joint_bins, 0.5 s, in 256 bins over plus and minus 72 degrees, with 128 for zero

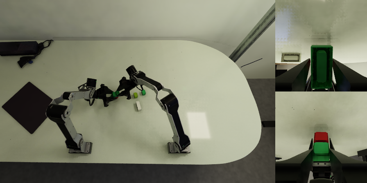R joints 33 131 95 -32 -46 -61, 342 87 72, -18 74 -65, -97 -24 0, 31. L joints -8 107 47 -2 46 53, 336 112 44, 22 -76 -61, 96 27 0, 40. Camera -105 -32 943, 47 -2 -88, 0 -100 2

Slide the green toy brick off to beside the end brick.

128 128 128 128 128 128 54 135 126 124 130 139 132 53
